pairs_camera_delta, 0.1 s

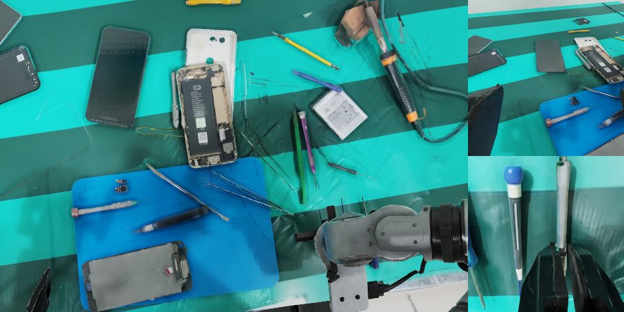R 135 127 836, 0 18 98, -99 15 -2, 7. L -255 127 667, 28 -88 39, 96 25 -11, 80. Camera 859, 0 -16 -99

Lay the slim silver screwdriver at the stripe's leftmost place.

R: position x=+1 y=-1 z=+5 rotation rx=+0.2 ry=+0.2 rz=+0.0 grip=+13 | L: position x=+0 y=+0 z=+0 rotation rx=+0.0 ry=+0.0 rz=+0.1
